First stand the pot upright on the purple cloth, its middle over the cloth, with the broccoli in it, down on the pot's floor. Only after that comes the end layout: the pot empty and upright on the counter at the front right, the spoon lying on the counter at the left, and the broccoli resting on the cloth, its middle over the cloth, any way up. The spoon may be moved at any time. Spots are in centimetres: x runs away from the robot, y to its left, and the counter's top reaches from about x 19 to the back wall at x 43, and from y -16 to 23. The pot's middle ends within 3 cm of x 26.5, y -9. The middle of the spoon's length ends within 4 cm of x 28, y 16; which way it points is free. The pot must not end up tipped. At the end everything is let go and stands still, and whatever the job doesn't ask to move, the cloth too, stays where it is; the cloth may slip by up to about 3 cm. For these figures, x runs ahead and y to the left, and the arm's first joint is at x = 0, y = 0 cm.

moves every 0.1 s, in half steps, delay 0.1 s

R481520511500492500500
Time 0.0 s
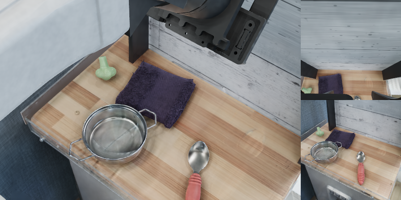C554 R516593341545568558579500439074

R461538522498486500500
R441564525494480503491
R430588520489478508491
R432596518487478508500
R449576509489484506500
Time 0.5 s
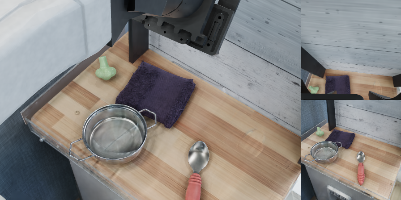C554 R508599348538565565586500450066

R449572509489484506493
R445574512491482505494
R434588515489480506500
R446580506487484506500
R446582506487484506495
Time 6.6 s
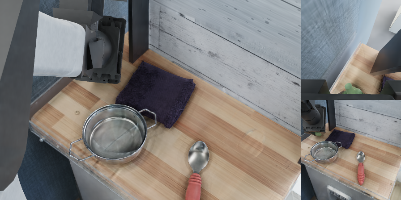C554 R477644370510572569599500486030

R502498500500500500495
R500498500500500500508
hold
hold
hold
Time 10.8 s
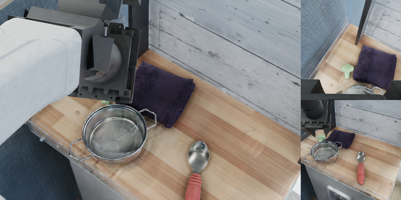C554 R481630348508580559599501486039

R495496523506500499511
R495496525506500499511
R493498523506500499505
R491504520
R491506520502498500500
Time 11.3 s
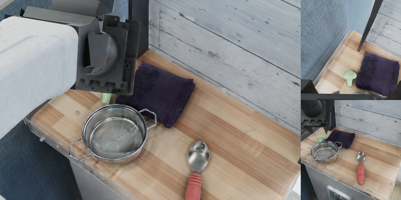C554 R480629352508577563599501486050

R494508515
R497504508
R497504505
R497504505
R497504505
R499504504
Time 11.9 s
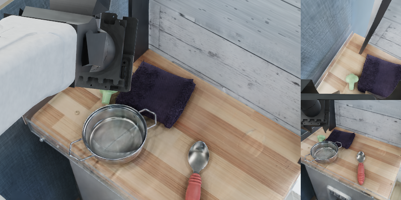C554 R479630353508577564599501486050

R499502504
R501498504
R501496504
R501494506
R501494506
R501494506
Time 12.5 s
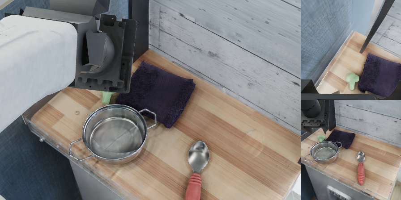C554 R479631353508578563599501487050

R501494506
R501492504
R501494504
R500496502
hold
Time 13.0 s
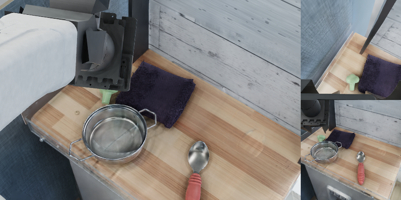C554 R479630354508577563599501487050

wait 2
R501522508500502500500
R502538516
R501544510496502499500
R500552498490502501500
R499550496492502501500
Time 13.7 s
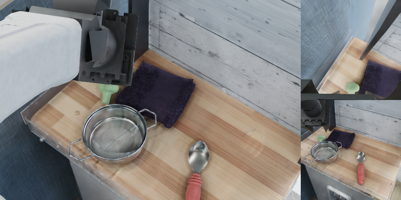C554 R479632358509575565599500486050

R499548496492502501500
R499546492492500501500
R496544488492500501500
R498542486492500501500
R496542484490500501500
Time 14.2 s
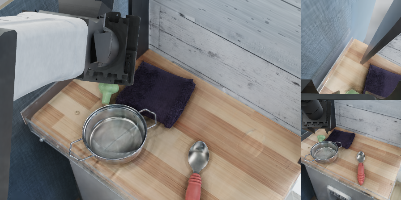C554 R480637362509575566599500485050

R497544482490500501500
R498542484492500501500
R497536482492500501500
R497534476490500501500
R496532474490500501500
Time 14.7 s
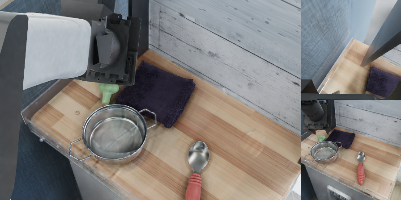C554 R480639364510575566599500485050

R497530476492500501500
R495530477492500501500
R494530475490500501500
R497526478492500501495
R498514486494500501495
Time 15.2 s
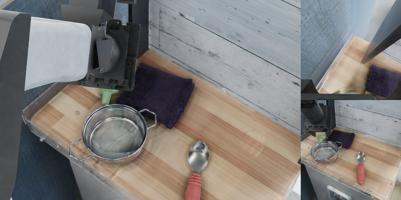C554 R480641362509576564599500485048

R499508490496500501495
R497508492498500502495
R497506492498500502495
R497506494498500502495
R495504497498498502495
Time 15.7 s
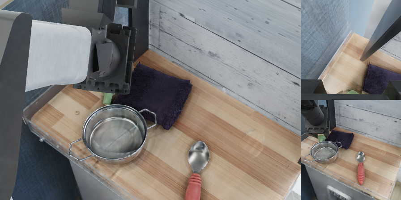C554 R480642361511577563599499485036

R497504496498498502495
R497502496498500502495
R497502496498500502495
R497502496498500502495
R498502498498500502495
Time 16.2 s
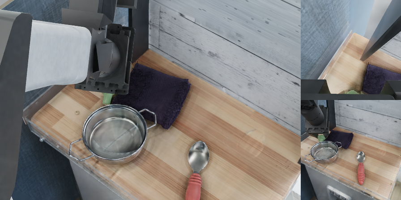C554 R480642361510577563599499485030

R498502498500500502495
R498502498500500502495
R498502498498500502508
R498502498
hold
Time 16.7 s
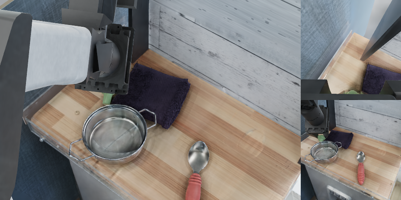C554 R480642361510577563599499485029

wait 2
R498484502
R499468508
R500452514
R505438522508500497500
R508438531514500496500
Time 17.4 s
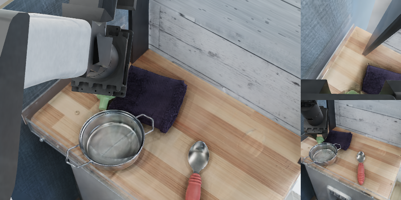C554 R479642358507582557599501486029

R512440539517502494500
R514442542521502493500
R516442542521502493500
R516442542521502493500
R514442542521502491500
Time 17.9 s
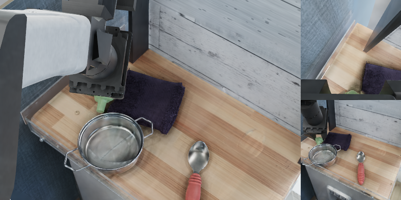C554 R478642357506583556599502486029

R514448538519500491500
R512464527513502494500
R508484513505500495500
R507498503
R504502501
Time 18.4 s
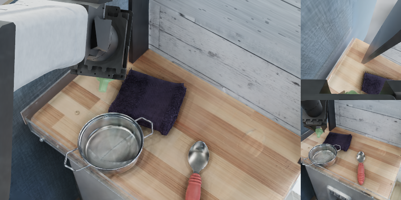C554 R479635362508578563599501486029

hold
hold
hold
hold
hold
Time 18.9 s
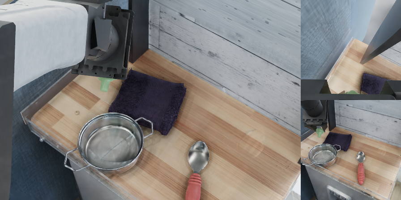C554 R480635362509577563599500485029

R503488475496504501500
R505476451492506503500
R506460430492510503500
R508452428494512503500
R509456424492514503500
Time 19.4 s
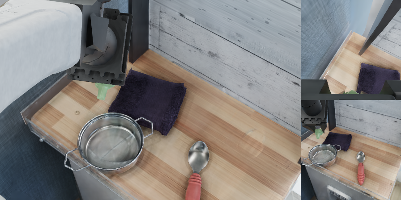C554 R480629353510580559599500483029

R509476446494512503500
R511480446494514503500
R508482430489516506500
R508480428489516506500
R509502446496514503500
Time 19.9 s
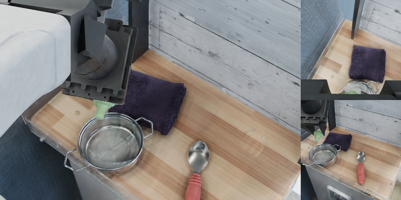C554 R481624340512585552597500478029

R506526457498510502500
R503560461494508503500
R497584462491506505500
R496574468489504506500
R496566470489504506500
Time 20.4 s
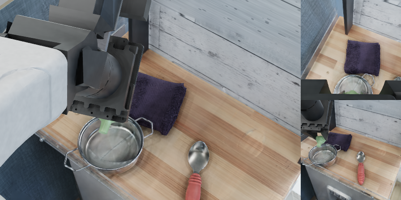C554 R483629336515583554596499474029

R495562477491504505500
R494564475489502506500
R494564469485502506500
R494556471487502506500
R494552475489502506500
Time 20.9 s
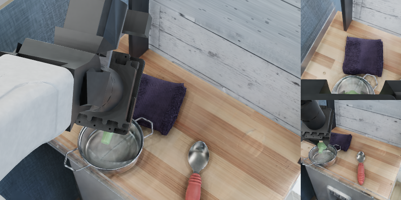C554 R483633337516582555596499473029

R494550475489502506500
R492552475487502506500
R492552475487502506500
R492548475487502506500
R492542473487502506500
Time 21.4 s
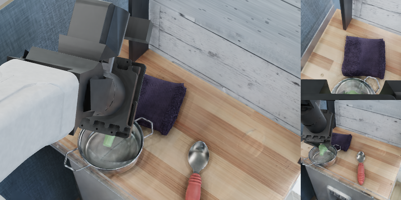C554 R483637338516582555596499473029

R492538473489502506500
R492536473489502506500
R492536471489502506500
R492534471489502506515
R492534471489502506515
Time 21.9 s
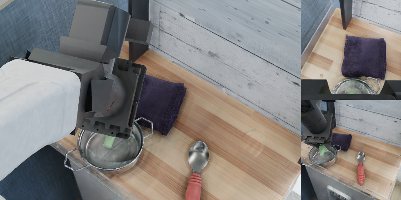C554 R483638337515583554596499473036

R495526477491502505508
R496516486495502505500
R497508492
R497504496
hold
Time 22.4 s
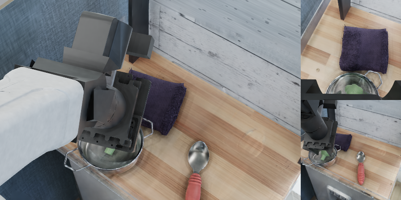C554 R483642334515585550596500472044

hold
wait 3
R501482506508500497500
R502462512517500494500
R504436512517500494500
R506416511515500494500
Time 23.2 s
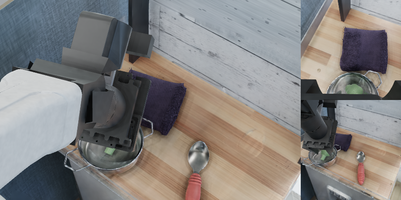C554 R483639334515583553596500472044

R516412500508504497500
R532402497510510497500
R536424485508512497495
R532448481506510497495
R526466482501506496495
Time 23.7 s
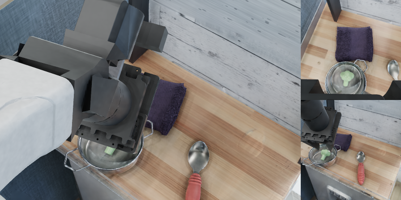C554 R486630327517587547593501464039

R525468488503502495500
R524466497505502493500
R523464503507500493500
R518468510509498493500
R518474512511496492500
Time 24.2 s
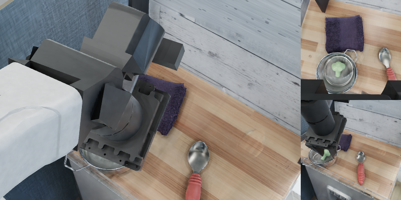C554 R488631321517590541591502459034

R516480510511496492500
R513486508509496493500
R511490508509496493500
R507492507507496493500
R505492505505496493500
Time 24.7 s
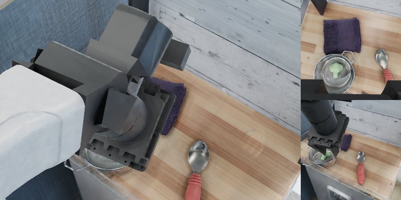C554 R490631321518589543591502459034

R505490505505496493500
R505490505505496493500
R505490505505496493500
R505492505503496495500
R504496501
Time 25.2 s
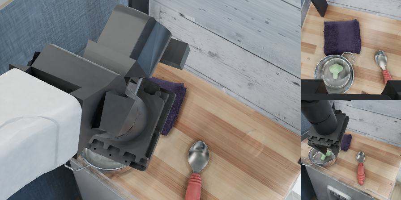C554 R490630321519587545591501460034

hold
hold
R506514515
R508530527
R505534518
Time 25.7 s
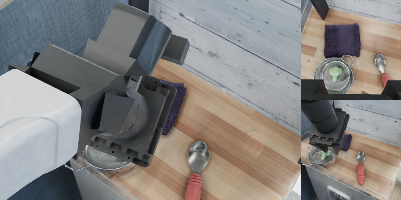C554 R492630325521585548592500461034

R497542505491502505500
R499538508494502503500
R497530507
R496532501495502505500
R498530502495502505500
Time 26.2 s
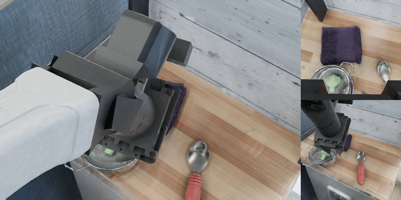C554 R493635327520586548592500461034

R499530504495504505500
R496524501495502505500
R496522501495504505500
R496524503494502503500
R496528503495502505500
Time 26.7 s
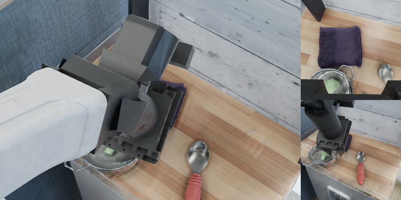C554 R494638329520586548592500461034

R496526499495502505500
R495520497494504503488
R495516497494504503488
R495514497494504503500
R495512495494504503500
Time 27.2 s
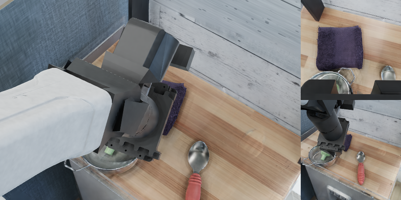C554 R494640329520586547592500461021

R495510497496502503500
R495510497
R495510497
R497508496
R498502498498502502478
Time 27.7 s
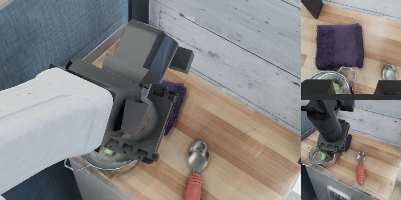C554 R493642329519587546592500461022

R500500500500502500478
R500500500500500500492
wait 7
R505476507509500495496
R508454513519500489496
R516426526521500489496
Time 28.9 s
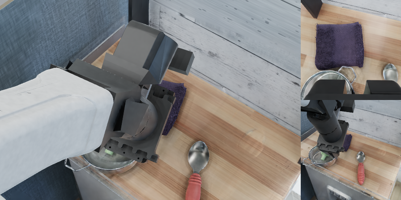C554 R493640329520586547592500460004

R521412533517500492496
R534430558506508497496
R552442584504514499496
R557466587496520503496
R536478557496516503496
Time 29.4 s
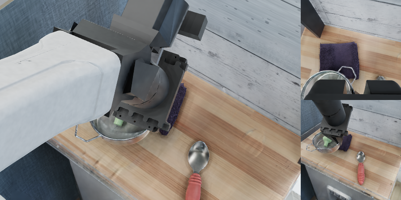C554 R499632338523586546590500456004

R531490550500516502496
R529498546502514502496
R529504548502514502496
R526496543504510499496
R521492537508508497496
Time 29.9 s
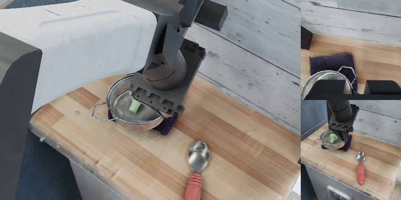C554 R503636343523589539587500450004

R519492534510504497496
R516496528510504497496
R511500523506502499496
R509498519506502499496
R509500519
